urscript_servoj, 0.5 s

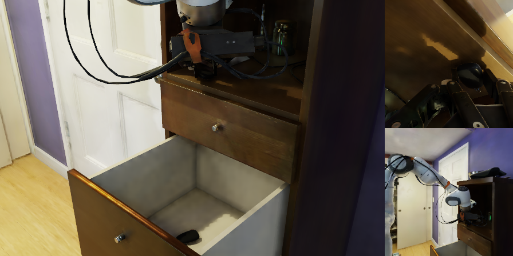R joints -8 2 6 -130 45 149 -87, 612 18 243, 42 35 -84, -75 66 -10, 36. Camera 28 -562 512, 61 65 -45, 73 -69 0
servoj([-0.1425, 0.0290, 0.0980, -2.2627, 0.7847, 2.5952, -1.5177])
rq_move(150)

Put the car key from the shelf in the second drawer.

servoj([-0.1025, -0.0021, 0.1243, -2.3783, 0.5206, 2.9094, -0.8511])
rq_move(255)
